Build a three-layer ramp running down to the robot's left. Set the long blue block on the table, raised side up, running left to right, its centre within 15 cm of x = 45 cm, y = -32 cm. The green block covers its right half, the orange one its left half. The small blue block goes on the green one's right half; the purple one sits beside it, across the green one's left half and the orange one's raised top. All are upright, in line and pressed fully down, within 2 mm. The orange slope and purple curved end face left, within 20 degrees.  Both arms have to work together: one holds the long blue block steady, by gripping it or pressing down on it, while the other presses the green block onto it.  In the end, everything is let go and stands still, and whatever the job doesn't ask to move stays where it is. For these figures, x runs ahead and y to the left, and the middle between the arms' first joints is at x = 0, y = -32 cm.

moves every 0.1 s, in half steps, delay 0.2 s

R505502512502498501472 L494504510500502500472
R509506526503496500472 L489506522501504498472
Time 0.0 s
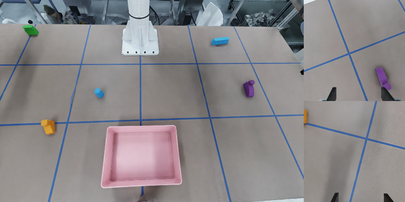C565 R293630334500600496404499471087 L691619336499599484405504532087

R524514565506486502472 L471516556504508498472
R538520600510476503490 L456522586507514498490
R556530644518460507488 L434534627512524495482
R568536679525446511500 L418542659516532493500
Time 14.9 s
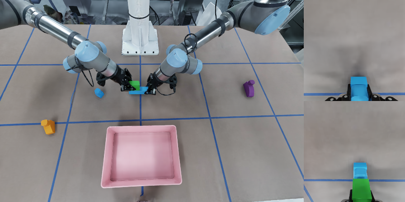C565 R484663345552585502496500600031 L500676346457590499503500400031

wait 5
R494506500
R492512501
R489512501
R486512504500502500490
R489514504
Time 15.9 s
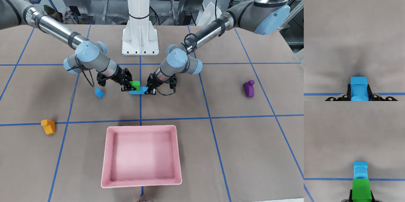C565 R484663345552585502496500600031 L500676346457590499503500400031

R492514504
R495514503
R495516503
R496516502
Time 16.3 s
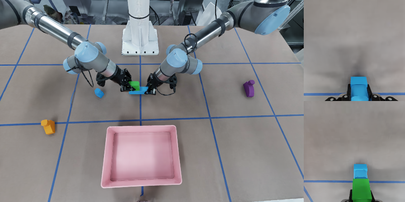C565 R483664345552585502497500600031 L500676346457590499503500400031

R496516502
R496514502
R499514502
R499514502
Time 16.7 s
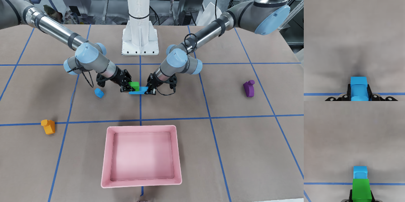C565 R483665345552585502497500600031 L500676346457590499503500400031

R502516501
R502518501
R503518500
R503516500
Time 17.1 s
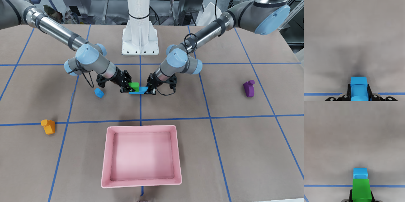C565 R483667345552585502497500600031 L500676346457590499503500400031

R502514501
R500512500
R500510500
R500508500
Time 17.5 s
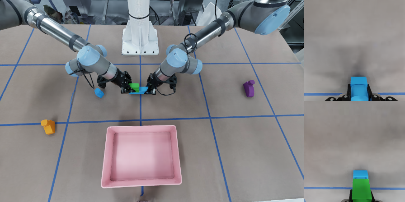C565 R483669345552585502497500600031 L500676345457590499503500400031

R500506500
R500506500
R500504500
R500504500
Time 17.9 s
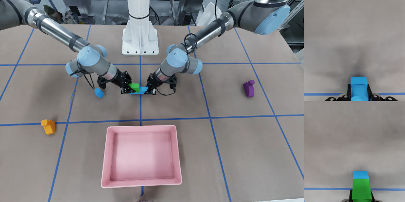C565 R483669345553585502497500600031 L500676345457590499503500400031

R499504502
R499504502
R499504502
R499506502
R499508502
R497508503
R497510503
R497508503
R497508503
R497508503
R497508503
R497508503
R497508503
R497508503
R497508503
R497508503502502501529
R497506503502500501529
R497506503502500501529
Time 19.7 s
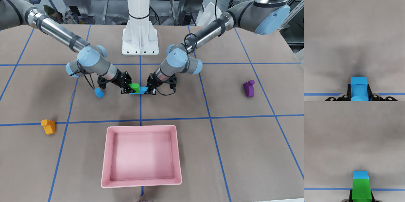C565 R483670345553585502497500600031 L500676345457590499503500400031

R497504503502500501529
R497490503500500500521
R499476502500500500505
R497438500
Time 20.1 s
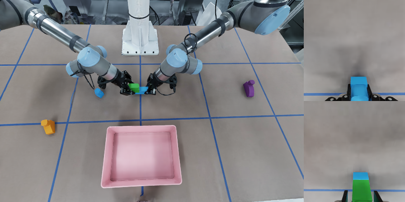C565 R483670345553585502497500600057 L500676346457590499503500400031

R496406499
R476386488
R456374478
R413400455500506503500
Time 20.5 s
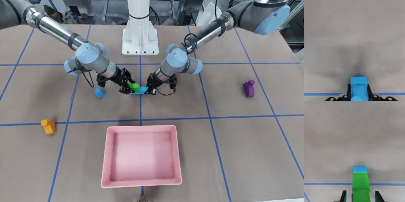C565 R483664345553585502497500600060 L500676346457590499503500400031

R377426435500512506500
R341458415501528508500
R319480401501542511500
R304494394503558515500
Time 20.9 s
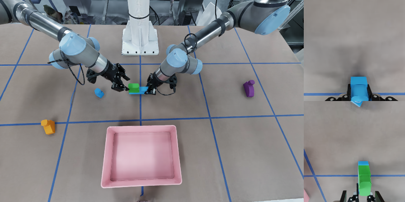C565 R474651340552585501499500600060 L500676346457590499503500400031

R296500387503568518500
R291504385506578521500
R289506384507586522500
R288506385510590522500
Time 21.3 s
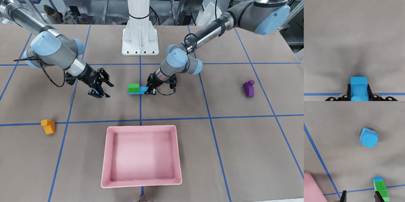C565 R452650328546588491520500598060 L500676346457590499503500400031

R288506385512594520500
R286506387514594520500
R286506387516596519500
R286510387517592517500
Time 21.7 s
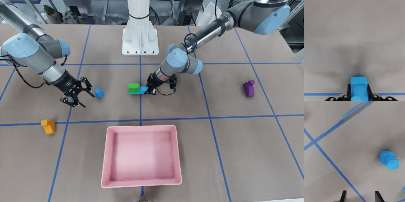C565 R427651314532593480554499584060 L500676346457590499503500400031

R285514388518590516500
R300526396517578511500
R313538405515570510500
R346546419513554506500
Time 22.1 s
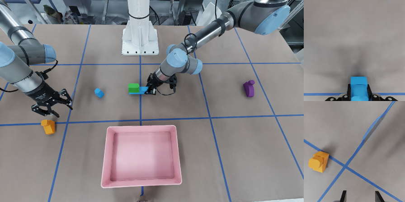C565 R402652300517596477582500558060 L500676346457590499503500400031

R371552432509544505500
R404546450507530504500
R432538463504520501500
R457524477504512501500
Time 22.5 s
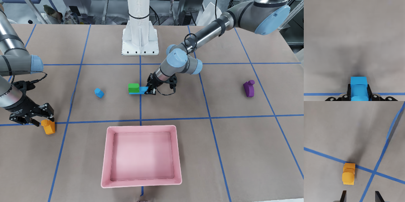C565 R382657289508597479593500536060 L500676346457590499503500400031

R475514486503508500500
R487508494
R493504496
hold
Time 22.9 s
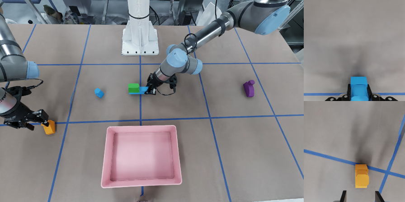C565 R376661286506598480595500530060 L500676346457590499503500400031

hold
hold
hold
hold
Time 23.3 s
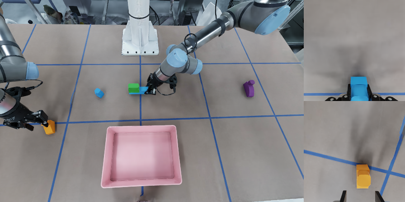C565 R375661286506598481596500529060 L500676346457590499503500400031

R501508511
R501518524500496500500
R502526528
R501532530
R501532524
R502530520
R501528514499496502500
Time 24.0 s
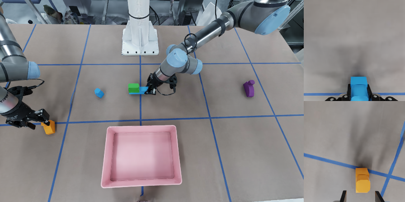C565 R376663288506598481595500530060 L500676346457590499503500400031

R499528510
R499526507
R500526506
R499526504
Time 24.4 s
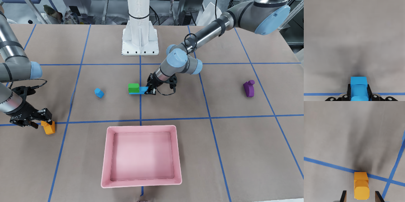C565 R376666289507598480595500531060 L500676346457590499503500400031

R500526503
R502528501
R503528500
R504528498
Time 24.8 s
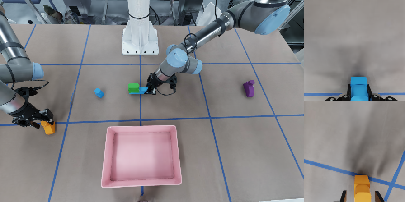C565 R376669290506598480595500531060 L500676346457590499503500400031

R504528498
R504524498
R504520498
R503514500
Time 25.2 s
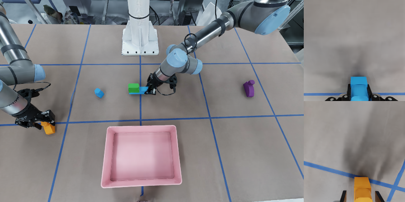C565 R376672289506598480595500531060 L500676346457590499503500400031

R503510500
R502506501
R502504501
hold
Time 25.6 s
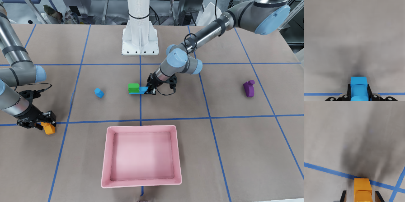C565 R376674289506598480595500531060 L500676346457590499503500400031

hold
hold
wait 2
R502502501 L500500500500500500528
R503506503 L500498500500500500528
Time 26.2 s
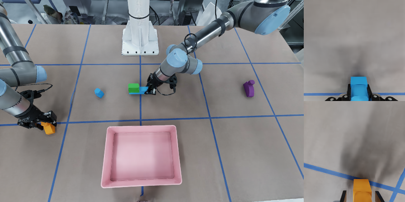C565 R376675289506598480595500532060 L500676346457590499503500400031

R503506503501500498460 L500498500500500500528
R502504501501500498460 L500496500500500500528
R502502501500500500460 L506484500500500500527
L512472502500500500512
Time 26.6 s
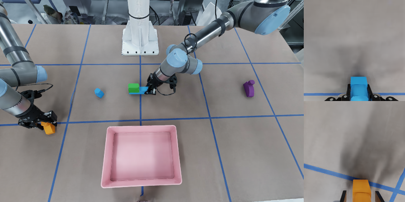C565 R376675290506598480595500532060 L500676346457590499503500400040

R500500500500500500460 L528438501
R500500500500500500469 L545406499
R499486502500500500469 L571370500
R499472502500500500469 L594344501
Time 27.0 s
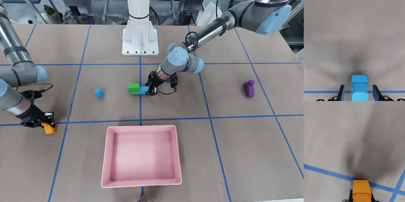C565 R377675290506598480595500532031 L501673346457590499503500400059

R499432502 L633360508500510497500
R497396500 L666384512500520494500
R516368509500494500490 L696424517499534492500
R535352517500488500490 L716456521499546489500
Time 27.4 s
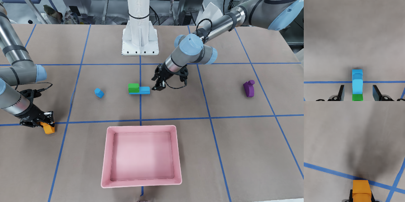C565 R377672290506598480595500532031 L512657346458591500502500400059

R580372539500476500490 L729478524499556486500
R621398558500468500490 L736490525496564483500
R659432575500456500490 L739498525494570482500
R687460588500446500490 L742500524493576481500
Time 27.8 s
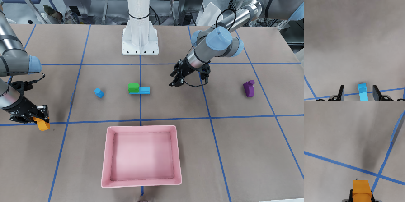C565 R382656292507598481593500536031 L537650348463593506484500401059

R706474594500436500490 L742502524490580481500
R717482597500430500490 L742502524490584481500
R721488601500426500490 L742504524487586481500
R723490602500422500490 L742504524486588483500
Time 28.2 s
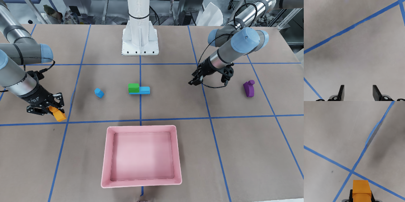C565 R403650301511598483583500555031 L566651351474596513455500411059

R724490604500420500490 L743504523483588483500
R724490604500418500490 L743504523482586484500
R724490604500420500490 L743504523480584486500
R723490602500420500490 L743504523481582489500
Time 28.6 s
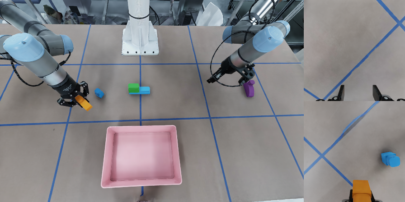C565 R430649314516598487562500579031 L595651354486598515426500433059

R723490602498424499490 L743504523479578490500
R723490602498426499490 L742506521481576492500
R718492599500434500490 L729520521481566494500
R714492598500440500490 L716532521484560494500
